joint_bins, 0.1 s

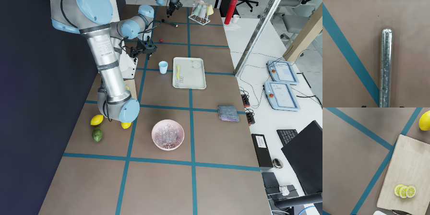R joints 33 -67 147 -134 121 122, 236 -261 313, -17 1 -98, -85 -50 15, 87. L joints -68 -81 -95 -97 -130 13, 390 773 91, -20 13 -97, -54 -84 0, 50. Camera 412 -1101 1013, -3 57 -82, 100 7 1

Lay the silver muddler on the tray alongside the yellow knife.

128 128 128 128 128 128 255 130 127 130 126 128 126 146
